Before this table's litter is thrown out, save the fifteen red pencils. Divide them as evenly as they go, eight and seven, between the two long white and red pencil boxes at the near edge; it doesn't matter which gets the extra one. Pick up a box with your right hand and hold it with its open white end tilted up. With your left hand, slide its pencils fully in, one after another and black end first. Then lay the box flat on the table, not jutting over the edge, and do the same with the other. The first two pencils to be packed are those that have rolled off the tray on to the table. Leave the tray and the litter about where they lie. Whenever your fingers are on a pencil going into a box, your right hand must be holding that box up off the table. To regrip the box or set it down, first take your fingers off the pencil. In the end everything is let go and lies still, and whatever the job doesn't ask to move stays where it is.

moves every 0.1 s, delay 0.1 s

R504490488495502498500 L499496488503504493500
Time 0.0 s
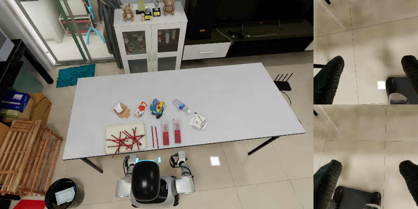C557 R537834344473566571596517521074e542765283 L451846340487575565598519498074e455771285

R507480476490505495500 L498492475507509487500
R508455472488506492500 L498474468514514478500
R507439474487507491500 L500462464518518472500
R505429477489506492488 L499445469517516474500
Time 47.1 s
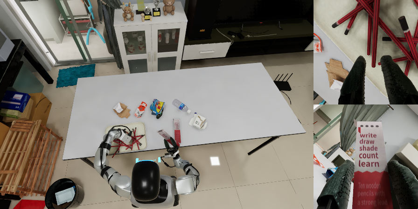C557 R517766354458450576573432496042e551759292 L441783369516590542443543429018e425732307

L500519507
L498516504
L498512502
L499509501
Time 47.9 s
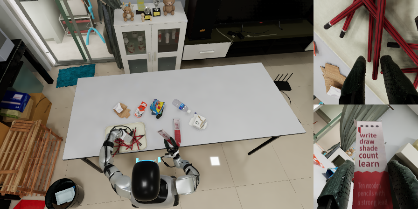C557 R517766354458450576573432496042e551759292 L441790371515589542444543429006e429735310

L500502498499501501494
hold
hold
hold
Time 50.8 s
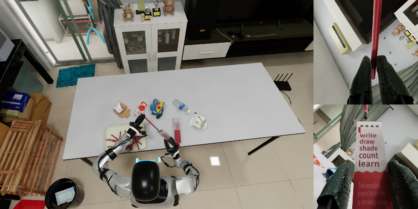C557 R517766354458450576573432496042e551759292 L479724375554488583444569546005e422735302

hold
hold
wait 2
L500502500500499498500
L500503501500498497500
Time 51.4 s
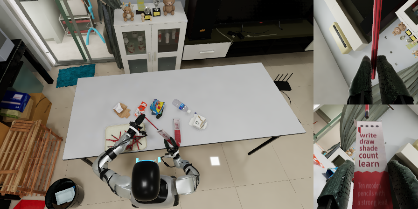C557 R517766354458450576573432496042e551759292 L480724375554488583444569546005e422735303

L502504500
L504505498
L508510496
L511514495
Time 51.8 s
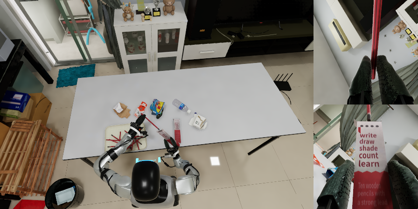C557 R517766354458450576573432496042e551759292 L480725375552486584445570546005e423737303

L515518493
L517521491
L521526490
L523528489
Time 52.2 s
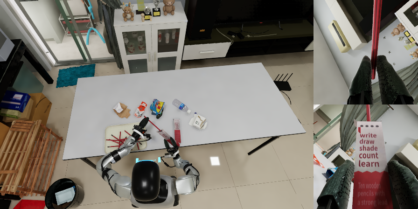C557 R517766354458450576573432496042e551759292 L487733372552486584445571545005e426742304

L523530489
L522531489
L523531488
L523532488
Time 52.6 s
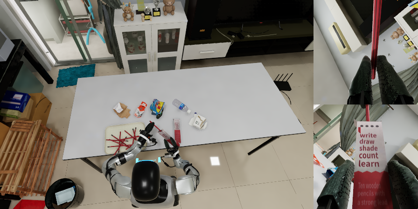C557 R517766354458450576573432496042e551759292 L494742369552486584446571545005e431749304

L518525490
L513518492
L507510495500501502529
L504507496500501502529
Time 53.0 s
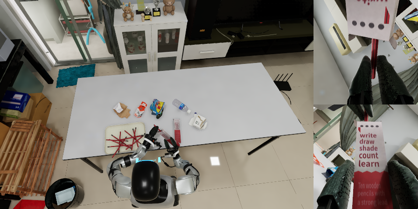C557 R517766354458450576573432496042e551759292 L500749366552486584445570546010e436754304

L503505497500501501518
L504503496
L504503496
L504503496
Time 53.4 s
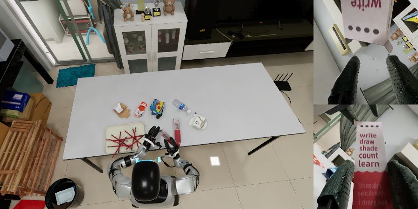C557 R517766354458450576573432496042e551759292 L500749366551486585444569546033e436755304

L503502497
L493498493499501500500
L484496489498500500500
L464502488488494498500
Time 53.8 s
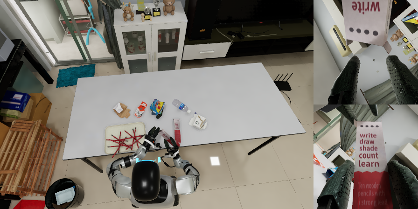C557 R517766354458450576573432496042e551759292 L498750364552487584443569546033e433753302

L450509491478488495500
L440515494469483493500
L440518497465481492500
L439522498463480492500
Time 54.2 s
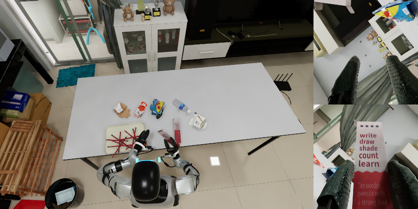C557 R517766354458450576573432496042e551759292 L480754361538509592441579516033e424748295

L438525498463480492500
L437527498462479492500
L438527498462479492500
L438528498462479492500
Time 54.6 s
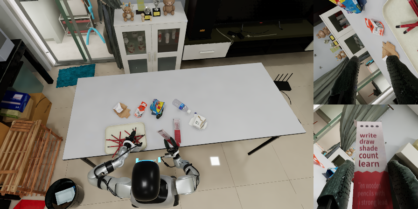C557 R517766354458450576573432496042e551759292 L457763360516548586450579466033e416738290

L435528498462479493500
L435532498462479492500
L434536497463478493500
L440537497467480494500
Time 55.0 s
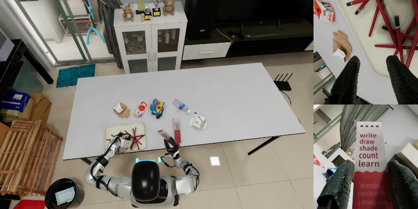C557 R517766354458450576573432496042e551759292 L436773359503580559469557424033e415732290

L444537495470482495500
L457530494478487497500
L467522493484489498500
L480511494491494499500
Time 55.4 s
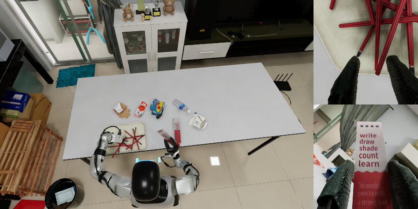C557 R517766354458450576573432496042e551759292 L421784358499595531488531406033e419734298

L489503497496496499500
L493499498
L496498499
L497498500
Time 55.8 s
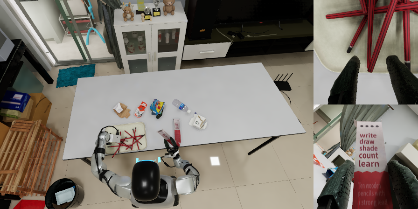C557 R517766354458450576573432496042e551759292 L417787357499597526491526404033e420735300

L498498500
L498498500
hold
hold
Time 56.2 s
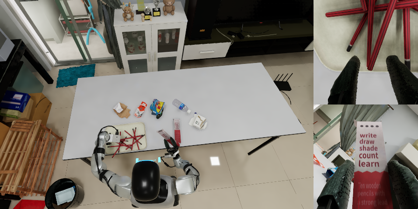C557 R517766354458450576573432496042e551759292 L417786357499597526492526404033e420735300

hold
hold
L498506504502501501484
L496513508503502501484
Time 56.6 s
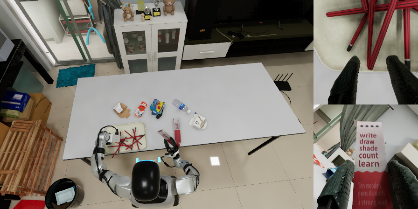C557 R517766354458450576573432496042e551759292 L417786357499597526492526404030e421735301

L495519510503501501491
L495523508
L496519506
L496515504
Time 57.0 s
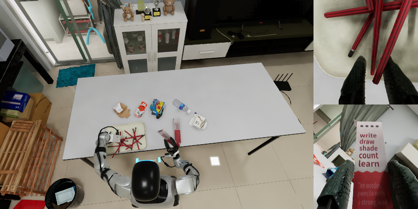C557 R517766354458450576573432496042e551759292 L416793360500596529492529405018e423737304

L497510502
L499508501
L499505500
L500503500
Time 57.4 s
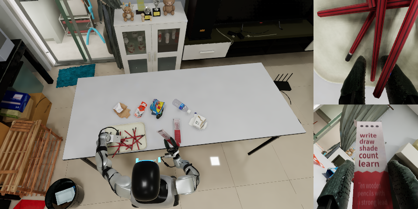C557 R517766354458450576573432496042e551759292 L416796361499596529492529405018e426738306

L501503500499501501482
L501503499499501501482
L500502499500501501494
hold
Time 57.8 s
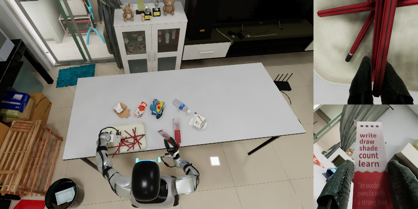C557 R517766354458450576573432496042e551759292 L416796361499596529492529405005e426738306

hold
hold
L500494500499500501507
L500486500
